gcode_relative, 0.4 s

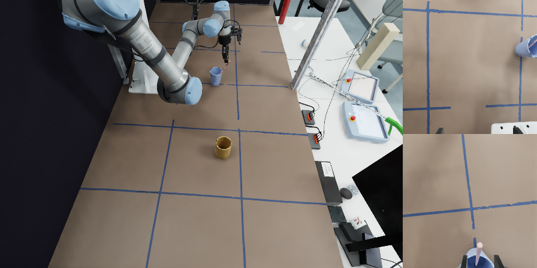R 505 -12 211, 17 -2 -99, -11 -99 1, 39. L 301 248 325, 0 -10 -99, -1 -99 10, 88. Camera 417 -1125 1004, -4 56 -83, 100 6 0

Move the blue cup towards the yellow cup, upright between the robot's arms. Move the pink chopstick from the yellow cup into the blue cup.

T1 G91 G1 X-4.0 Y0.5 Z24.7 A0.2 B0.2 C-0.1 S88.3
T2 G91 G1 X0.0 Y0.0 Z0.0 A0.0 B0.0 C0.0 S88.3
